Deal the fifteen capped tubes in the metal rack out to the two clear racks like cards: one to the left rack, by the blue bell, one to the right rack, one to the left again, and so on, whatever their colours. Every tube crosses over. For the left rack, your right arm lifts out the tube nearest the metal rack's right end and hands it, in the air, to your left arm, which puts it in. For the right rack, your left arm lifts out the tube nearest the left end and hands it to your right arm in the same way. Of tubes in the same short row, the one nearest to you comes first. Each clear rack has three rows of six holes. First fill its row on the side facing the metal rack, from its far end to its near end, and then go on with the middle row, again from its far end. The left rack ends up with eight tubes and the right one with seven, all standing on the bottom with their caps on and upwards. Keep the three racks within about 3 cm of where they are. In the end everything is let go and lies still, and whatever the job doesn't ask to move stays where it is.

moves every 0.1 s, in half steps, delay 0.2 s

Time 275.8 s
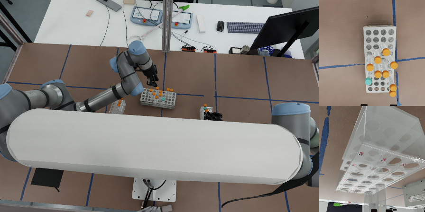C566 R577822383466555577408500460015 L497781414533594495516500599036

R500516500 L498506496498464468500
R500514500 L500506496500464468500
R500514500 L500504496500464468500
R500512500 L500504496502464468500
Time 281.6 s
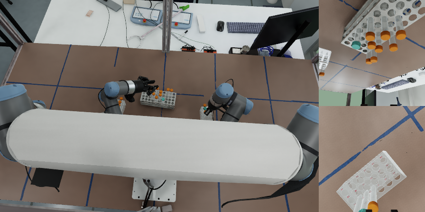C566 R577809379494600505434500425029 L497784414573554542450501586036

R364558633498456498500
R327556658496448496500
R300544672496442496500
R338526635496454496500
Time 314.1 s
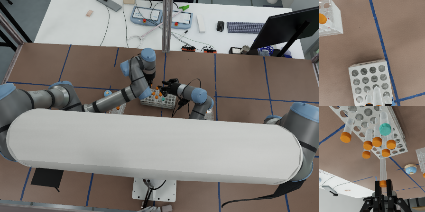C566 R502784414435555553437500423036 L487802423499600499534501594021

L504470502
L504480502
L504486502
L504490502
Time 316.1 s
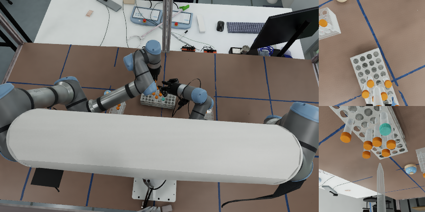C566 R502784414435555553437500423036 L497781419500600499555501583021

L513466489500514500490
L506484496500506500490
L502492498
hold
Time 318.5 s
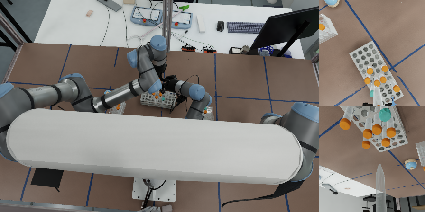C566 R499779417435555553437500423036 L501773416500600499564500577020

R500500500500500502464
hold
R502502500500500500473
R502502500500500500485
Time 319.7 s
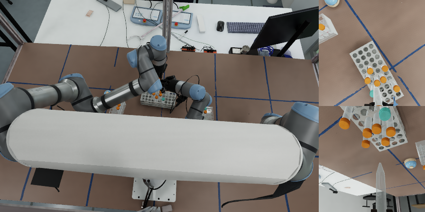C566 R499779417435554553437499423015 L500773416500600499564501577036

L502484502
L502488500
L502492500
L502494500
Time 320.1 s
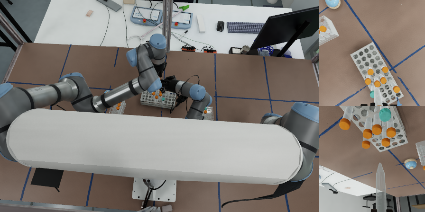C566 R499780417435554553437499423015 L500771417500600499564501577036

L502494500
L502496500
hold
hold
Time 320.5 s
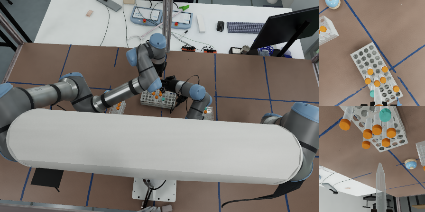C566 R499780417435554553437499423015 L500770417500600499564501577036

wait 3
R510510493500502500490
R535538479498508500490
R575576456496516500490
R623616426494526498490
R673644399494536498490
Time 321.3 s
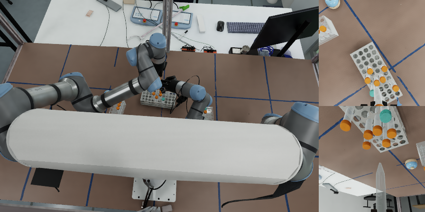C566 R502782416436554554435499424015 L500770417500600499564500577036

R648618415496530498490
R681618396496534500490
R710608382498538500490
R673582403498530500490
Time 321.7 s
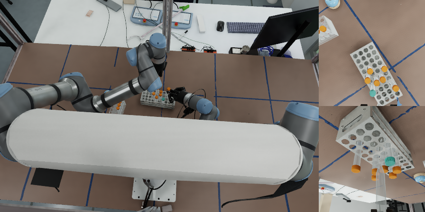C566 R520797405444556561426498433015 L500770417500600499564500577036

R700570390500534500490
R716550387502536498490
R730532386504536498490
R684516412504528500490
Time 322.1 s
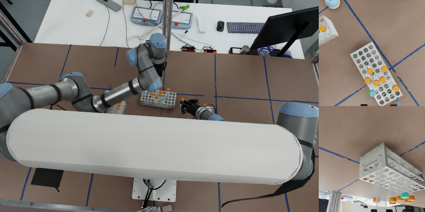C566 R543808392453556568417498444015 L500770417500600499564500577036

R671500423506526500490
R646488437506522500490
R617486451504516500490
R582486466504512500490
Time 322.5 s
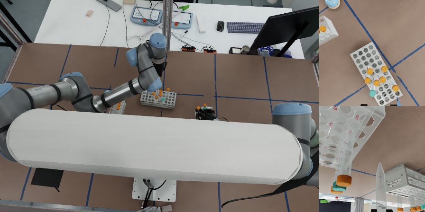C566 R566810381462555574411499455015 L500770417500600499564500577036

R548490478502506500490
R525494488
R512498493
R506500498
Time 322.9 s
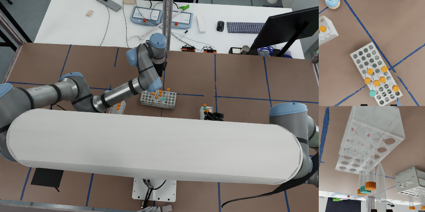C566 R576808377466554577409500459015 L500770417500600499564500577036

hold
hold
hold
hold
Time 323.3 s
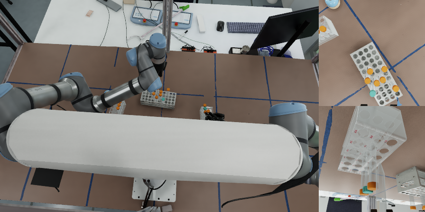C566 R576808377466554577409500460015 L500770417500600499564500577036

hold
R502510502 L498508498500488500500
R504522504 L496516496500476500500
R504534504 L493524492498468496500
R502540504 L491530493495464490500
R500542504 L491530491491462485500
R500544504 L493530490488462479500
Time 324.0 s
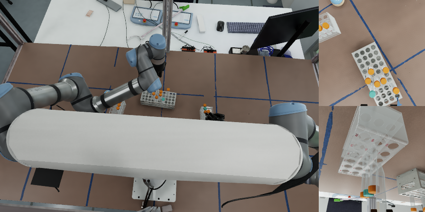C566 R577811377466554577409500460015 L499772417501600499556501583036

R500534502 L494522494491472483500
R498532502 L494518496491472481500
R498530502 L494518496490472479500
R498524500 L496512496493478483500
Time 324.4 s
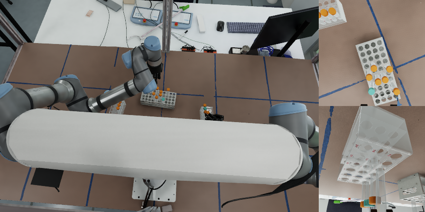C566 R577816378466554577409500460015 L499776415509600495543501590036

R498524500 L496512496492474481500
R500524500 L496512496492472479500
R500524500 L496512496494468474500
R500524500 L496512498494466472500
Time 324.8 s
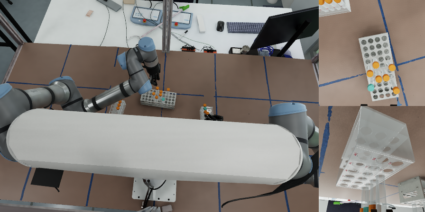C566 R577818378466554577409500460015 L498779415517598493534501594036

R498524500 L496512498494464470500
R498522500 L496510498494464468500
R498520502 L496508498496464468500
R498518502 L498508498496464468500
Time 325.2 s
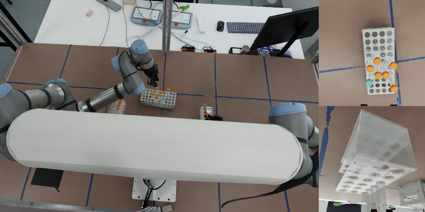C566 R577821378466554577409500460015 L498781414529595494520500598036

R498516502 L498506498498464468500
R498516500 L498504498498464468500
R498514500 L500504498500464468500
R498514500 L500504496500464468500
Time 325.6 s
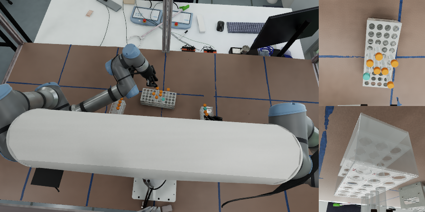C566 R577823378466554577409500460015 L497782414542591498504500600036

R500512500 L500502498502464468500
R500512500 L500502498504464468500
R500510500 L500500498504462468500
R498510500 L500500498506462469500
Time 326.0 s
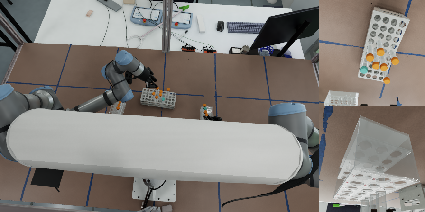C566 R577825378466554577409500460015 L497783414553584506489500599036

R498510500 L500500500508462469500
R498508502 L500500500508464469500
R498508502 L500498500510464469500
R498508502500500498490 L500498500510464469500
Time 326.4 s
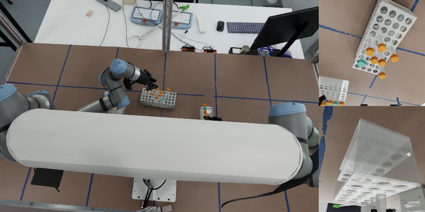C566 R577826378466554577409500460015 L497784414562577517473500596036

R498508502498500496490 L500498500512464469500
R498510502 L500498500512464471500
R498510502 L500498500516470469500
R498508504498500496490 L500498500517476465500
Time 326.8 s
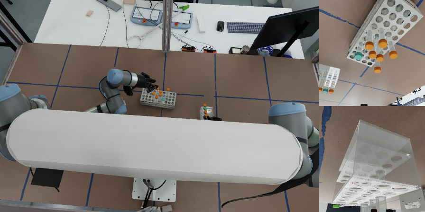C566 R577827378466555577409500459015 L497784414567568530459500591036

R496506502 L500498500514484473500
R498504502 L500498500510490479500
L500500500505494490500
L500498500504498494500
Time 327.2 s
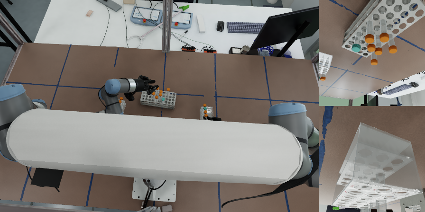C566 R577828378467556576409501459015 L497784414572557541451500587036

hold
hold
hold
hold
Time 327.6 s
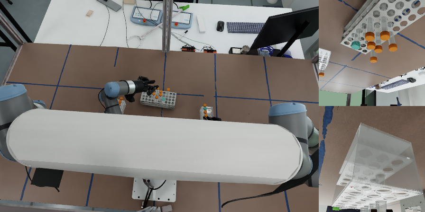C566 R577828378467556576409502459015 L497784414573554542450500586036

hold
R500500500500500500514
R500500500500500500514
R505496490500500500514
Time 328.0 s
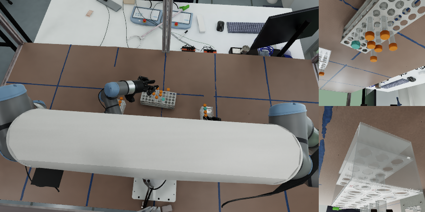C566 R576828378467556576409502459015 L497784414573554542450500586036

R509492481500500500514
R512484475494500498513
R514478471488500495500
R514474473473500488500
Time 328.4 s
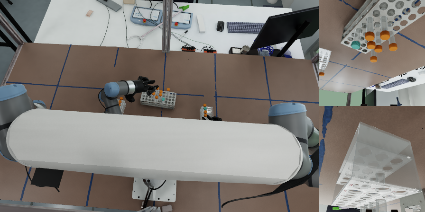C566 R577827377467556576409501460029 L497784414573554542450500586036

R512470475461500483500
R511466483450502480500
R509462487446502478500
R509460489444496476500
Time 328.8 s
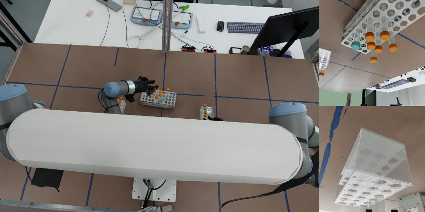C566 R578824374470566569409501459029 L497784414573554542450500586036

R507458491446488474500
R506456494448478474500
R504456496450470474500
R502456498452464474500
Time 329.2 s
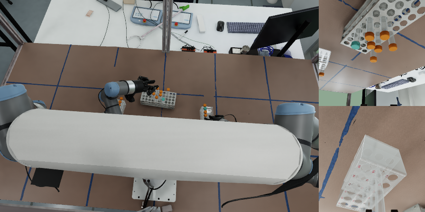C566 R579819373476583551410501457029 L497784414573554542450500586036

R500458498454460473500
R498458498456458471500
R496460500458456471500
R492460501460456469500
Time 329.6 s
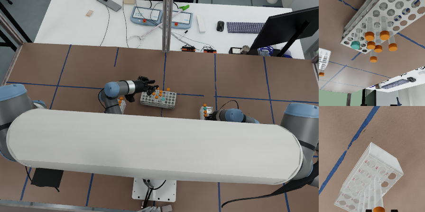C566 R579815373481594530418501443029 L497784414573554542450500586036

R490460501462456469500
R492468501472466476500
R496478500481476483500
R498486500489486491500
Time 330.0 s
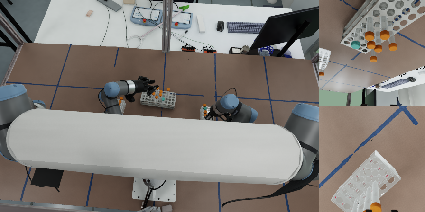C566 R578810373490599511430501429029 L497784414573554542450500586036

R500492500494494494500
hold
hold
hold
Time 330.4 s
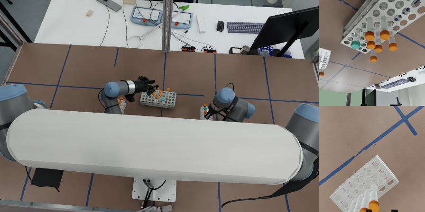C566 R578808373493600506434500425029 L497784414573554542450500586036

hold
hold
hold
R492506507500498502500
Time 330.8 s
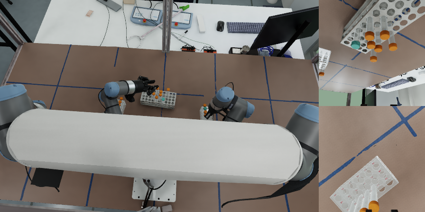C566 R578808373494600505434500425029 L497784414573554542450500586036

R474520528500490500500
R444540560500480500500
R409558597500468498500
R372568632498456498500
R336568661498446498500
R305556679498438498500
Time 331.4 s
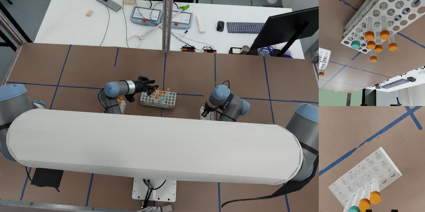C566 R570813381494600505441500419029 L497784414573554542450500586036

R342538642498452498500
R331520645498450498500
R322502644498448500500
R313486647496446500500
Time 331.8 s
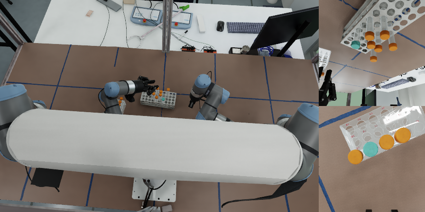C566 R549820400493600502461500408029 L497784414573554542450500586036

R314472639496446500500
R335464619498454500500
R372466588498464500500
R416474559498476500500
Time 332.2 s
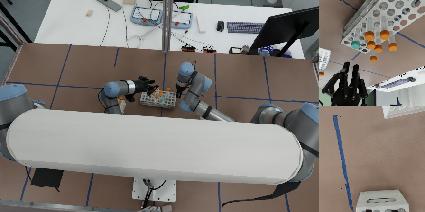C566 R527818417493600499483498402029 L497784414573554542450500586036

R452484534500486500500
R475492518500494500500
R489496509
R496500504
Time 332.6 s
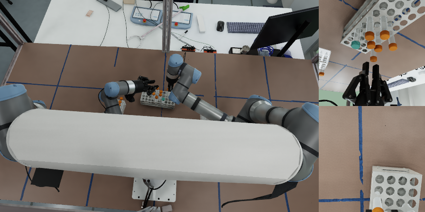C566 R517815424493600498492498400029 L497784414573554542450500586036

hold
hold
hold
hold
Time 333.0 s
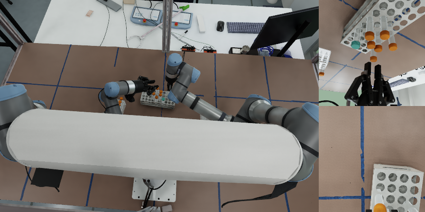C566 R517815425493600498492498400029 L497784414573554542450500586036

R498504500500500498500
R498508500500500496500
R496512498500500494500
R496516496499500492500
R496518494499500492500
R496518494499500492500
R496516494
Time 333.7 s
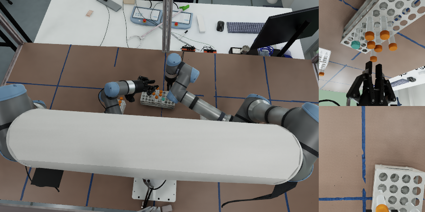C566 R517816425496600499492498400029 L497784414573554542450500586036

R498514494
R498514494
R498512494
R498512494
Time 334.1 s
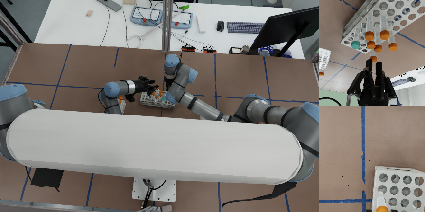C566 R516818425498600499492499400029 L497784414573554542450500586036

R498510496
R498510496
R498510496
R498512496
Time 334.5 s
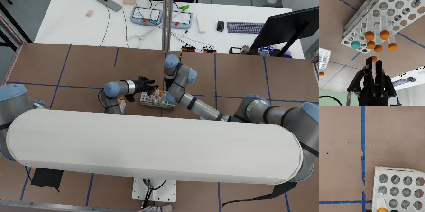C566 R517819425498600499492499400029 L497784414573554542450500586036

R498512494
R498512494
R498512494
R498512494
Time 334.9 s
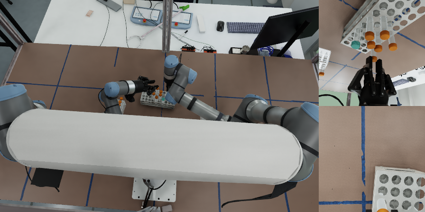C566 R516820425498600499492499400029 L497784414573554542450500586036

R500510494
R500508494
R500506496
R500506496
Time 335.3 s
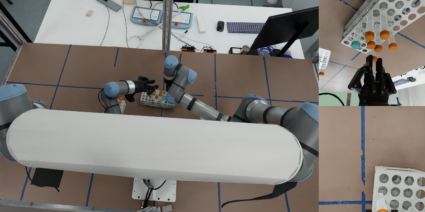C566 R516821425498600499492499400029 L497784414573554542450500586036

R500506496
R500504496
R500504496
hold
hold
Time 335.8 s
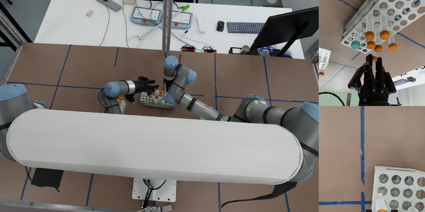C566 R516821425498600499492498400029 L497784414573554542450500586036

hold
hold
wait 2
R500498500500500500471
R500498500500500500471
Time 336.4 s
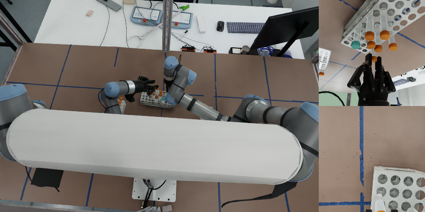C566 R516822424498600498492498400029 L497784414573554542450500586036

R500494502500500500471
R500492502
R498480504500500500480
R498470506500498500480
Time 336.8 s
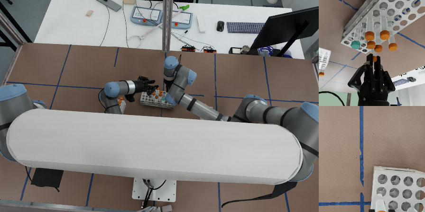C566 R516822424498600498492498400021 L497784414573554542450500586036

R499460508500498500480
R496452506
R496450506502500500490
R496448504
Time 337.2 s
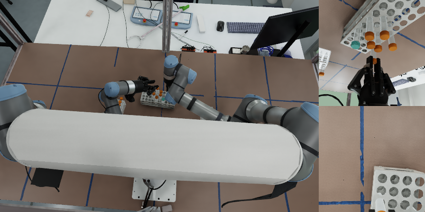C566 R516819425499600498493498400021 L497784414573554542450500586036

R496448502504500498490
R498448502
R498448502
R498446502
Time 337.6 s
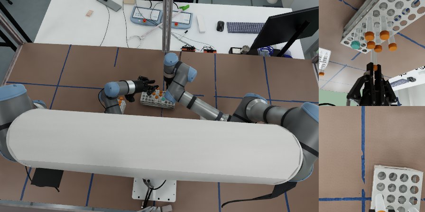C566 R516813425499600499492499400021 L497784414573554542450500586036

R498446502
R498446502
R498446502
R498448502
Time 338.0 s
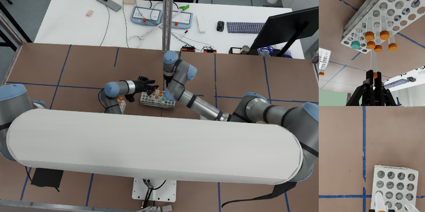C566 R516807424500600499493499400021 L497784414573554542450500586036

R498448502
R498448504
R498458504
R498470504
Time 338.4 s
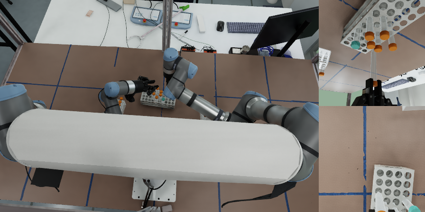C566 R516802424500600499493499400021 L497784414573554542450500586036

R498480502
R498488502
R498492502
R498496502
